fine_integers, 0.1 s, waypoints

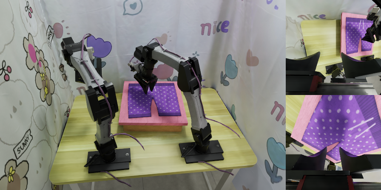R 307 3 164, 4 18 -98, 65 -75 -11, 45. L 266 283 284, 60 -25 -76, -17 -97 18, 79. Camera -524 125 841, 76 -8 -65, -11 -99 0
30657,316,16400,-27933,-10353,-1503,4499,26573,28308,28365,27468,-1421,9510,7950

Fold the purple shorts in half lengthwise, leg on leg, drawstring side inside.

26296,4650,16927,-30390,-5091,-2118,4560,22558,30744,29984,26689,3055,10072,8042
